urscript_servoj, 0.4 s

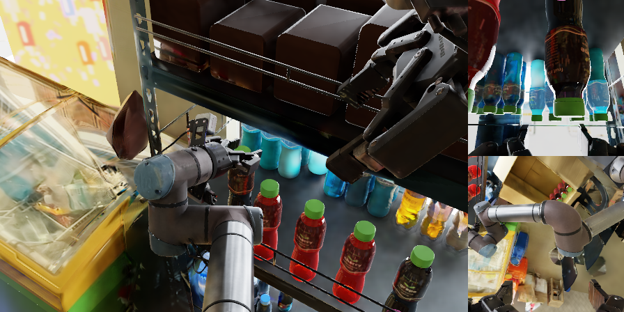R joints 114 -106 52 -72 -84 -12, 255 -17 739, 49 34 -80, -61 79 -4, 88. L joints 51 -31 49 -173 -124 17, 747 -329 264, 22 -91 -35, 97 22 3, 60. Camera 65 233 965, 61 -47 -63, -61 -79 0
servoj([1.9863, -1.8504, 0.9100, -1.2521, -1.4611, -0.2029]) # right
rq_move(0) # right
servoj([0.8870, -0.5370, 0.8507, -3.0152, -2.1666, 0.3026]) # left
rq_move(81) # left

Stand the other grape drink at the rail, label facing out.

servoj([0.8980, -0.5075, 0.8027, -3.0036, -2.1447, 0.2904]) # left
rq_move(82) # left
